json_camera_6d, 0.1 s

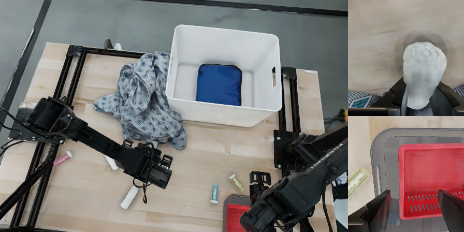R 242 283 708, -3 49 87, -10 86 -49, 45. L -83 124 870, 15 -14 98, -93 -36 9, 18. Camera 873, 2 -36 -93
{"right": {"position": [0.242, 0.283, 0.708], "rotation": [0.995, 0.102, -0.019, -0.098, 0.864, -0.494], "gripper": 0.045}, "left": {"position": [-0.083, 0.124, 0.870], "rotation": [-0.340, 0.923, 0.179, -0.928, -0.360, 0.092], "gripper": 0.018}}

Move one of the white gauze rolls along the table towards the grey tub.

{"right": {"position": [0.242, 0.283, 0.708], "rotation": [0.995, 0.102, -0.020, -0.098, 0.865, -0.493], "gripper": 0.046}, "left": {"position": [-0.084, 0.123, 0.866], "rotation": [-0.342, 0.922, 0.180, -0.928, -0.361, 0.091], "gripper": 0.007}}
